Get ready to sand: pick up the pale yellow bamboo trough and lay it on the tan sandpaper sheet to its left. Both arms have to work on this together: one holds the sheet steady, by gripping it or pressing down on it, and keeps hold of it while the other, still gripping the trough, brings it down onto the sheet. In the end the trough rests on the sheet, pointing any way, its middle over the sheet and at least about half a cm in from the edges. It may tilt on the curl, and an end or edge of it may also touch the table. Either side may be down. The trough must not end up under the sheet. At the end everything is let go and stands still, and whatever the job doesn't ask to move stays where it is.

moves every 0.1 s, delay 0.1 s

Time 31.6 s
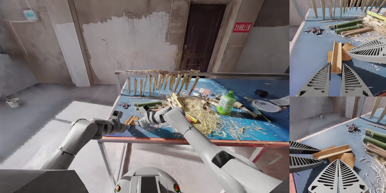C530 R482648405443564552568501573000e558595283 L467649398524567570595501467048e411592264 E500530

R502504499 L499499500500500500513
R503504499
R503504499
R503504499
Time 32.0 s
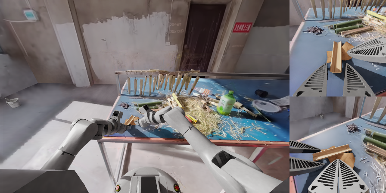C530 R482648405443564552568501573000e558595283 L467649398524567570595501467054e410592264 E500530

R502504499
R502504499
R503504499
R503504499 L499493497
R502504499 L497486493
R504495498 L497477485
R506485496 L495471480
R515472489 L496469476
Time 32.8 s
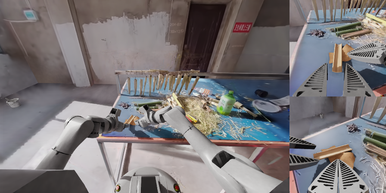C530 R483645405444564552568500573000e560596283 L465639393524567571595501468054e409592262 E500530

R522465483 L496470475e493498487
R522473482 L497478479e492496490
R519483484 L495484484
R511493490 L498493491
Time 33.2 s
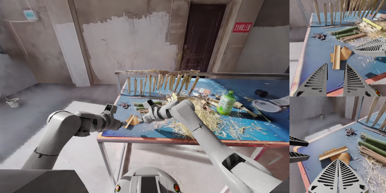C530 R490633398444564552568500573000e564596281 L463629385524567571595500467054e407591258 E500530

R505499496 L498499497
R502501499
R501501499
R501501499
hold
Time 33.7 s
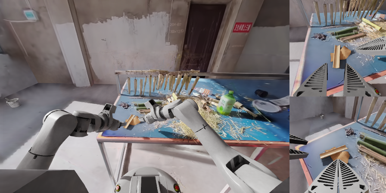C530 R491633397444564552568500573000e566597280 L463629384524567570594501467054e406590258 E500530

hold
hold
hold
hold
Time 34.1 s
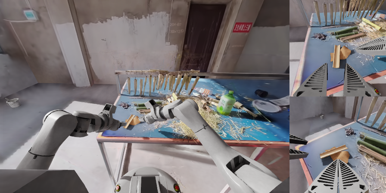C530 R491633397444564552569500573000e566597280 L462629384524567570594501467054e406590258 E500530

hold
hold
hold
hold
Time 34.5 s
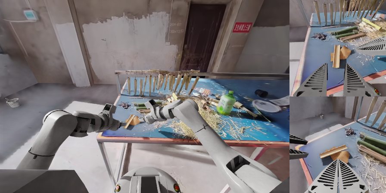C530 R491633397444564552569500573000e566597280 L462629384524567570594501467054e406590258 E500530

hold
hold
hold
hold
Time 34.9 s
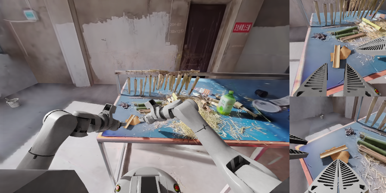C530 R491633397444564552569500573000e566597280 L462629384524567570594501467054e406590258 E500530

done
